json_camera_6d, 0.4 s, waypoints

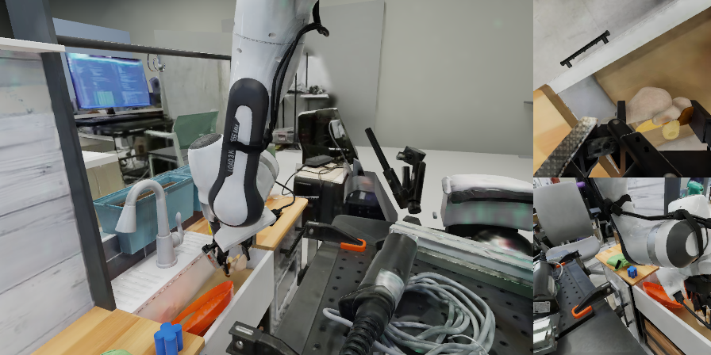R -77 219 777, 13 85 51, -78 41 -48, 60. Camera 518, 0 -96 -29
{"arm": {"position": [-0.077, 0.219, 0.777], "rotation": [0.614, 0.339, -0.713, -0.779, 0.407, -0.477], "gripper": 0.060}}

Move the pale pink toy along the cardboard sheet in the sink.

{"arm": {"position": [-0.086, 0.269, 0.804], "rotation": [0.525, 0.370, -0.766, -0.838, 0.384, -0.388], "gripper": 0.020}}
